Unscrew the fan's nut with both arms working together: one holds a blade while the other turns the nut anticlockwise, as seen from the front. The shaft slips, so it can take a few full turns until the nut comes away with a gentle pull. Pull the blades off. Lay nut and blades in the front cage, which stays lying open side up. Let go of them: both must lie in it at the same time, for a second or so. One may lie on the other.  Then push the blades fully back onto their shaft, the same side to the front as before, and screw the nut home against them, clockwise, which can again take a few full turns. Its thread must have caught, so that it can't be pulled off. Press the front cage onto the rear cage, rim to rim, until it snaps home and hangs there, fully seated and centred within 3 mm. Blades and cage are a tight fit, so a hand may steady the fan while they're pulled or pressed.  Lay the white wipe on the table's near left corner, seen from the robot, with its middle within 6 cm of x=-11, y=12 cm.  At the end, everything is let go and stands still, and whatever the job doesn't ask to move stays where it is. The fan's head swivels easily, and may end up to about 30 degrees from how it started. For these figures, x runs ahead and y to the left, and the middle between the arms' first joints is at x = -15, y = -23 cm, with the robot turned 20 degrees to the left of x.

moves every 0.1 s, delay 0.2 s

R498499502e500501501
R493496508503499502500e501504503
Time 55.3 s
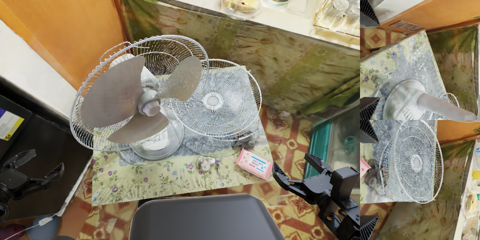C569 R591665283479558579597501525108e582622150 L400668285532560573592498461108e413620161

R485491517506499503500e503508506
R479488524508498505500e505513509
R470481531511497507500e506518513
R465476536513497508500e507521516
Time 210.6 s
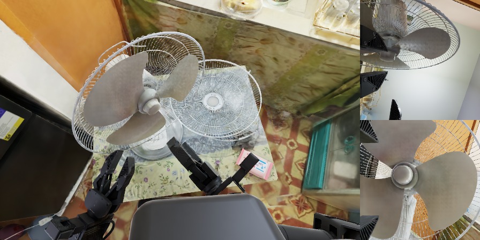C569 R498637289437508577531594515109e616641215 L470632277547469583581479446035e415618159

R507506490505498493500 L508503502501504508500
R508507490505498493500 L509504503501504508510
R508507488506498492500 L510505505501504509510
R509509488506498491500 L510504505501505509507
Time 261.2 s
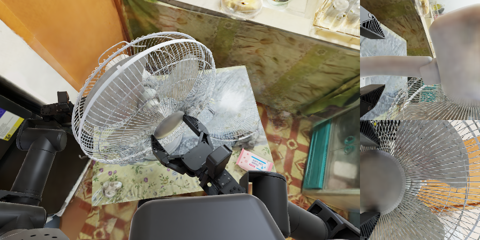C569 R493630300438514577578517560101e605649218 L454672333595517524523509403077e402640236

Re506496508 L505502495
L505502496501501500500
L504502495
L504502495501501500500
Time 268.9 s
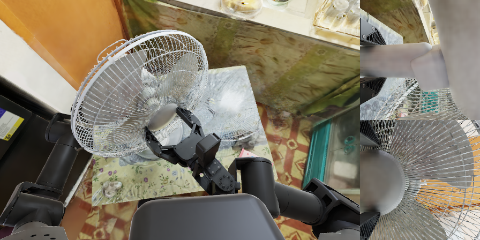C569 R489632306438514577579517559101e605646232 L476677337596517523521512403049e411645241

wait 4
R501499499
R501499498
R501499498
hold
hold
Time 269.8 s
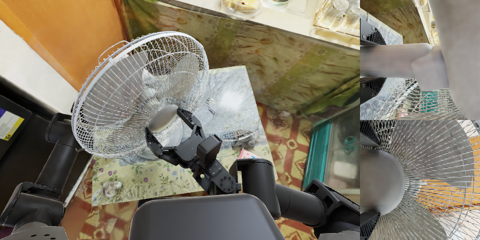C569 R489632305438514577579517560101e606647230 L476677336596517523521512403049e411645241

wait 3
R500500501
R499501502
R499501502487504519490
R499501501472507537490
R500501501466508544490
R500501501467508544490
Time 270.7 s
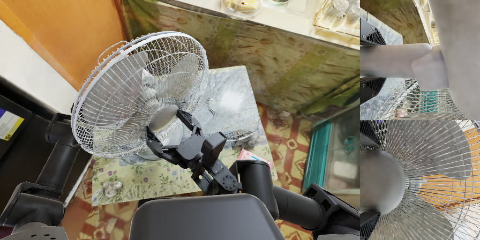C569 R489632305438514577569556545101e601650222 L476677336596517523521511403049e411645240

R499501501467508544490
R499501500467508543490e466512466
R499500500481505525490e480506483
R499500500495502507490
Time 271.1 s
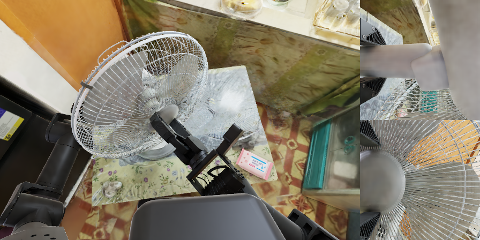C569 R489632305439514578525597502101e592656209 L476677336596517523521511403049e411645240

R498500500500500501508
hold
hold
hold
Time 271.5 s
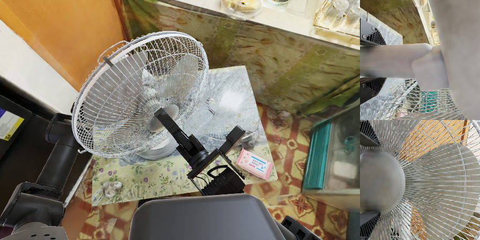C569 R489632305439514578522597500101e589657207 L476677336596517523521511403049e411645240

hold
R498500500500499500514 L500500500500500500530
R498500500500499500508 L500500500500500500530
R498500500500500500506 L500500501501500500525
R498502499 L500500501501499500510
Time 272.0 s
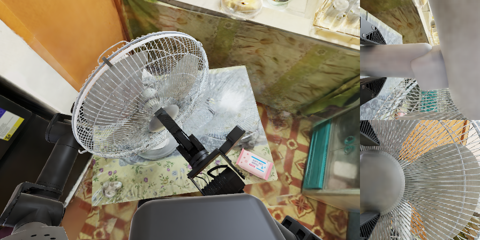C569 R489631306439513578522598500105e589657207 L476677336596517522521511403067e411646240

R498503498
R499504499
R499503499
R500502499
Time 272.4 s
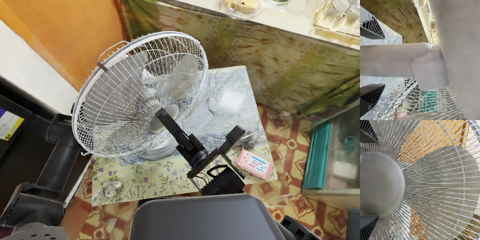C569 R489631305439513578522598500108e588657207 L476677336596517523521512403077e411646240

R502501496
R504499494
R508500492501499499500 L499500500
R511501491503498499500 L497500499
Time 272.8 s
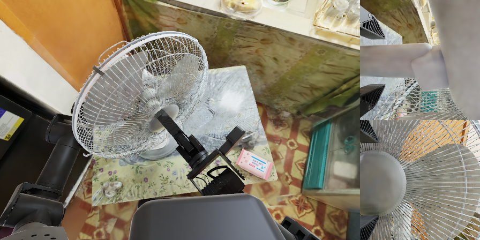C569 R489631304439514578522598500108e590656206 L476677336596517523521512403077e411646240

R513502491504498498500 L496500499
R510502494 L497500499
R510503496503499498500 L493499499
R513503496505497498500 L489498498
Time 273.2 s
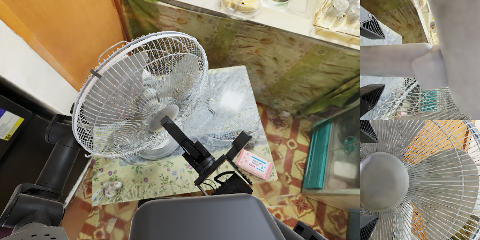C569 R493632301437512577523597505108e598652203 L476677336596516523521512403077e410645240

R515506495506496497500 L487498498
R516505495507497497500 L487499498
R513505495505498497500 L489500498
R512505495504498497500 L488499498
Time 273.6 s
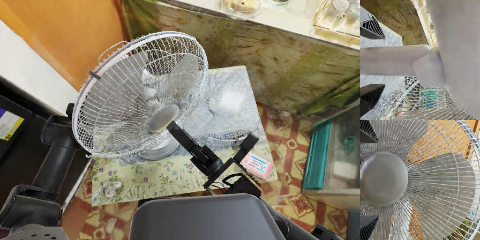C569 R498633298433506574525595515108e608645202 L471676335596516523521512403077e408645239

R512503495505497498500 L486498497
R512505496506497498500 L484498497
R512505496506497497500 L484499497
R512506496505498497500 L485499497
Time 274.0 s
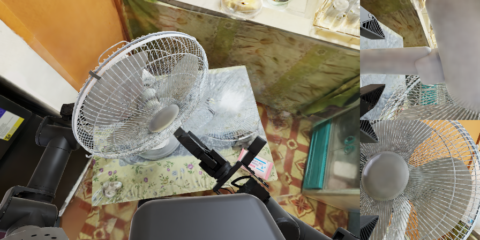C569 R501634296430502571526594523108e616639201 L467675334596516523521512403077e407644238

R511505497504498497500 L487499498
R507504499 L492499499
R505502500502500499500 L492499499
R505501499502499499500 L491499498
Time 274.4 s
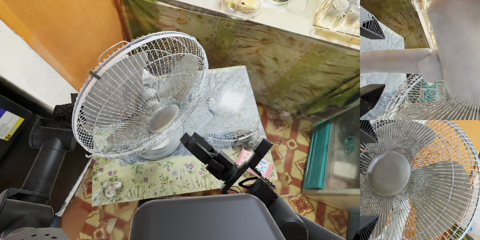C569 R505635295428501569528591529108e621633201 L462674333596516523521512403077e405643237

R505502499e508491504 L490499498
R505501500502499499500 L491500498
R503500499 L491500499
R504502500502500499500 L492499499
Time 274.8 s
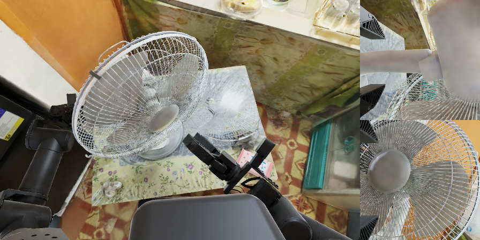C569 R506635294427499568528591531108e623631202 L459674332596516523521512403077e404642237

R504501500 L493499499
R504501500501500499500 L493499499
R503500500502499499500 L494500499
R503500500 L494500499
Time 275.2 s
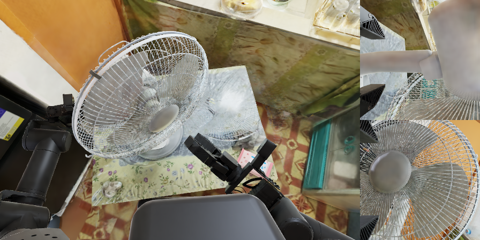C569 R507636294426499568529590533108e625629202 L457674332596516523521512403077e404642237

R504501500 L494499499
R503500500 L495499499
L495500499
L495500499
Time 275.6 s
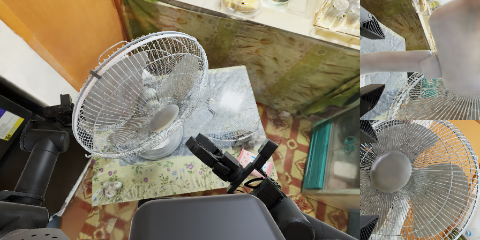C569 R508636293426498567529589534108e626628202 L455673331596516523522512403077e403641236

L494499499
L494499499
L494500499
L494500499
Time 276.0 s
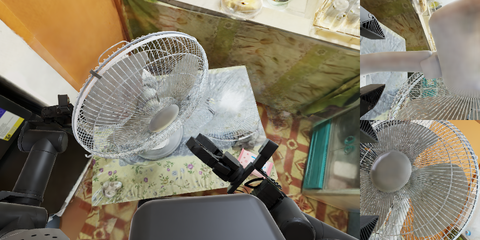C569 R508636293426498567529589534108e626627202 L454673331596516523521512403077e403641236

L495499500
L497500500
hold
hold
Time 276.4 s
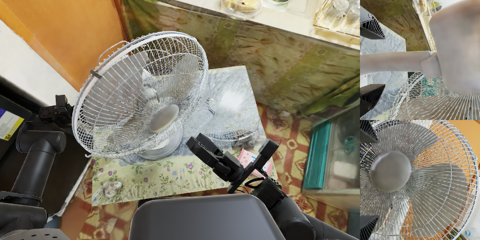C569 R508636293426498567529589535108e626627202 L453673331596516523521512403077e402641236

hold
hold
hold
hold
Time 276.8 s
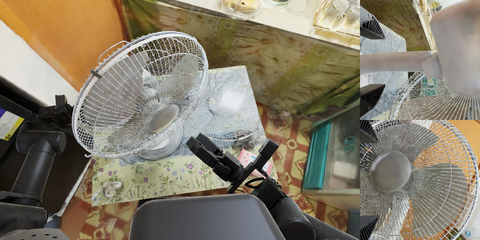C569 R508636293426498567529589535108e626627202 L452673331596516523521512403077e402641236

hold
hold
hold
hold
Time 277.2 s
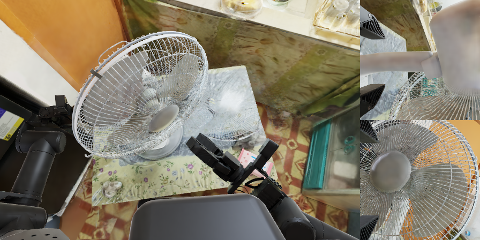C569 R508636293426498567529589535108e626627202 L452673331596516523522512403077e402641236

hold
hold
hold
hold
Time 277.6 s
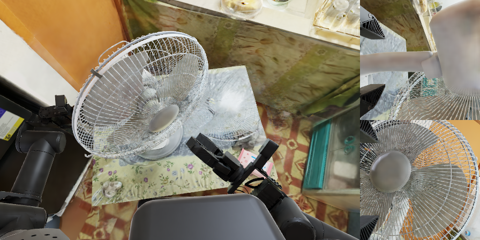C569 R508636293426498567529589535108e626627202 L452673331596516523522512403077e402641236

hold
hold
hold
hold
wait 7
done
